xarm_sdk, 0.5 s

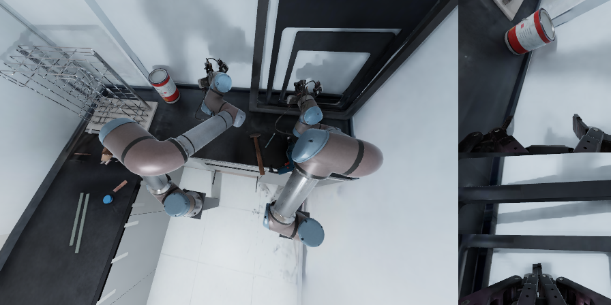R 803 -226 224, 93 19 -30, 31 2 95, 0. L 750 306 288, 65 51 -56, 54 19 82, 87. Camera 81 -5 954, 30 14 -94, 18 -98 -9
right.set_servo_cartesian([802.9, -226.3, 223.9, 107.7, -2.0, 100.7])
right.set_gripper_position(0)
left.set_servo_cartesian([749.6, 306.1, 288.4, 124.3, -8.7, 122.1])
left.set_gripper_position(848)

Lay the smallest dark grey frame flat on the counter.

right.set_servo_cartesian([840.5, -220.2, 209.1, 107.8, -2.0, 100.2])
right.set_gripper_position(2)
left.set_servo_cartesian([749.6, 306.1, 289.4, 124.2, -8.6, 122.1])
